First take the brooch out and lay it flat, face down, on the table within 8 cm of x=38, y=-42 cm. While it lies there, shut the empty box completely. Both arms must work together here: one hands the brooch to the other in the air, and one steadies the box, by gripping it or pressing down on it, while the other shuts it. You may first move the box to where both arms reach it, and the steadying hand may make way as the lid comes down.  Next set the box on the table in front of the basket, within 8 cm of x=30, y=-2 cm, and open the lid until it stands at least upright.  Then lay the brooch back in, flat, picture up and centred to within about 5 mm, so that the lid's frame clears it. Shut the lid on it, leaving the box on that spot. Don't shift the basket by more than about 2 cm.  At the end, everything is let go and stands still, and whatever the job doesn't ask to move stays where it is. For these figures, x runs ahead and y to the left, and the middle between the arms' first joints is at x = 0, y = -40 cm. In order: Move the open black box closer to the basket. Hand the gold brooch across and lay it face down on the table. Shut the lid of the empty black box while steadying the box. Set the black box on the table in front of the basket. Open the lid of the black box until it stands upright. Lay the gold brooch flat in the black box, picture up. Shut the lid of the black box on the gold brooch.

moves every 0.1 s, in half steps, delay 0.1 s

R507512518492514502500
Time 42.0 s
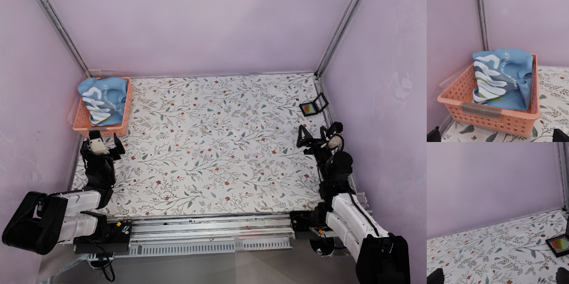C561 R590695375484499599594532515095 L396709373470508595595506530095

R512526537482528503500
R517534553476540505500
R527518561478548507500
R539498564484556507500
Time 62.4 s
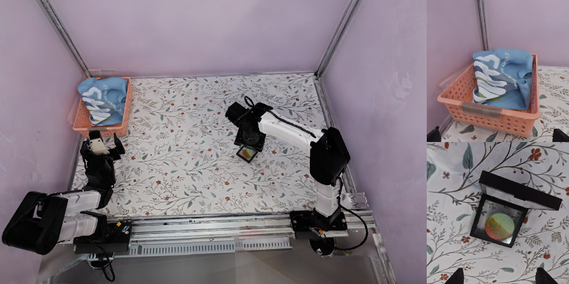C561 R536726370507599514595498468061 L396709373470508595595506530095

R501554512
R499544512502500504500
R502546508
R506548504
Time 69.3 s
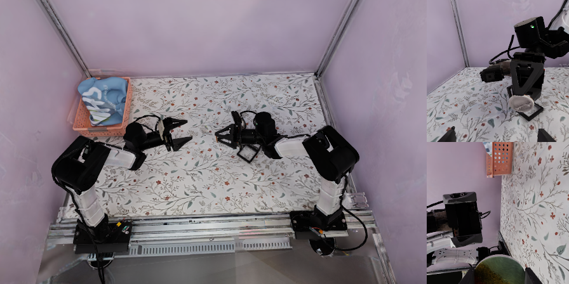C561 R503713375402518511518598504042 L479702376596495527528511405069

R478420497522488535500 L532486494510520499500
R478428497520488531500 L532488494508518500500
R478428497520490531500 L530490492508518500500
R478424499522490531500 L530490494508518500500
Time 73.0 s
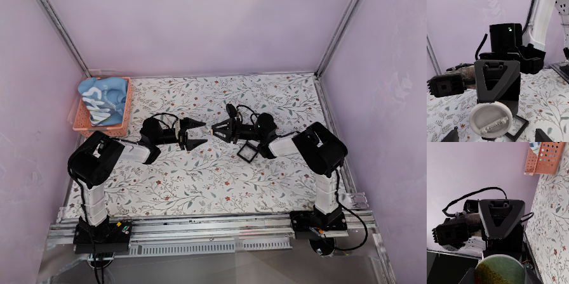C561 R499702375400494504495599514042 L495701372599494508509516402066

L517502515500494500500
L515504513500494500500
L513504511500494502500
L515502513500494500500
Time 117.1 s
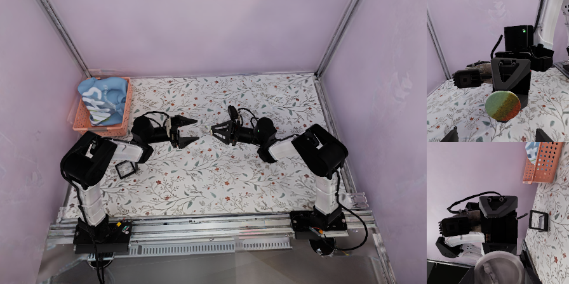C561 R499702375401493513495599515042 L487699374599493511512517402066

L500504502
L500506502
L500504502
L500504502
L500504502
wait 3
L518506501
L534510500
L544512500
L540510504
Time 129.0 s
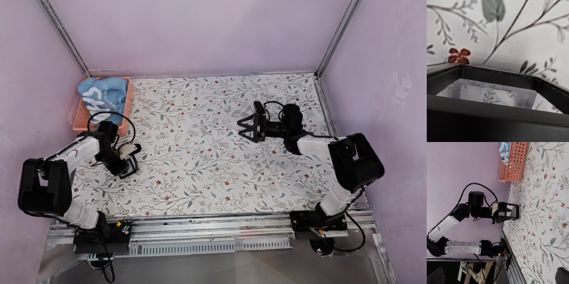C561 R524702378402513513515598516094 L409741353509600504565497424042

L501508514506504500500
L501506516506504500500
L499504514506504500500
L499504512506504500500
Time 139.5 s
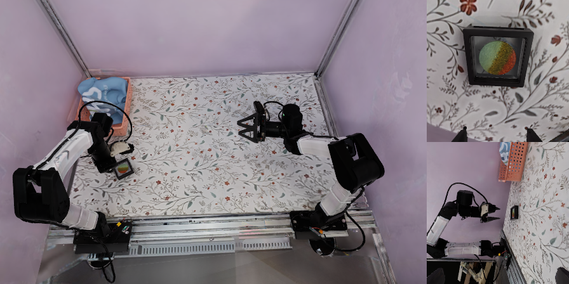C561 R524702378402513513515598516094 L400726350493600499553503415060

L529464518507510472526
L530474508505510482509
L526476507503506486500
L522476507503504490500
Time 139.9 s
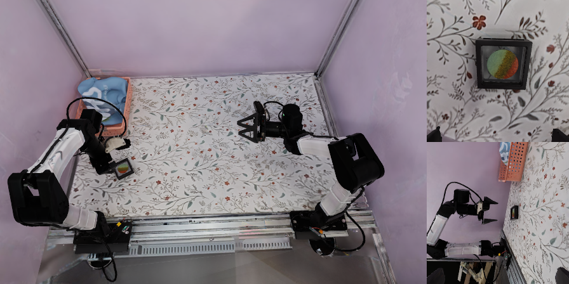C561 R524702378402513513515598516094 L400723352503600503551501414094

L520476507505504490500
L516478507504502492500
L512486501
L508492498
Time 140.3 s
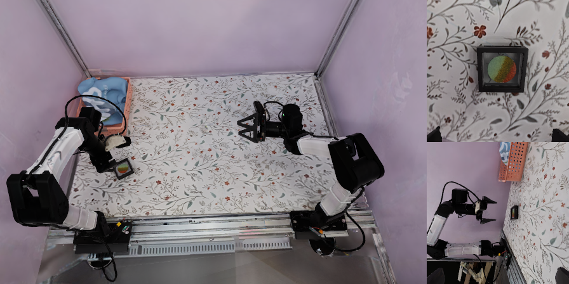C561 R524702378402513513515598516094 L402721353507600504551500414094

L504498500
L502500500
hold
hold
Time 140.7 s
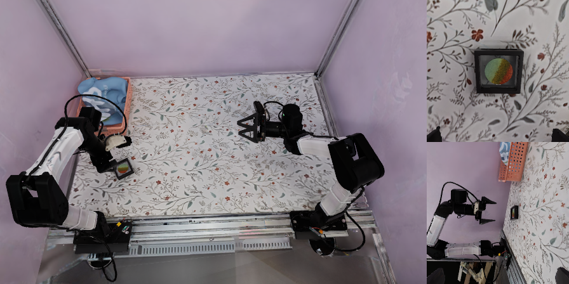C561 R524702378402513513515598516094 L403720353508600504550500413094

hold
hold
hold
hold
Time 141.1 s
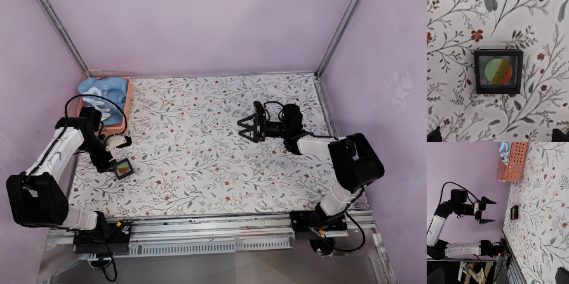C561 R524702378402513513515598516094 L403720353508600504550500413094

hold
hold
hold
hold
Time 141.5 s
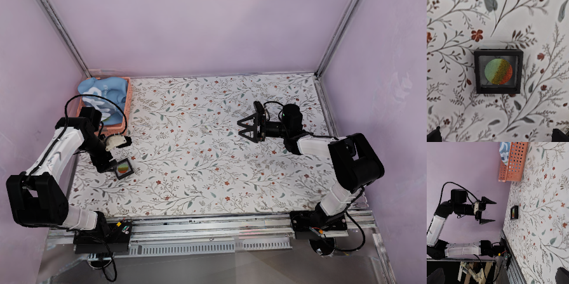C561 R524702378402513513515598516094 L403720353508600504550500413094

hold
hold
hold
hold
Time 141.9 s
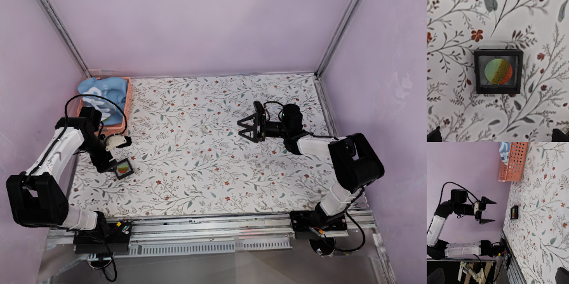C561 R524702378402513513515598516094 L403720353508600504550500413094

done
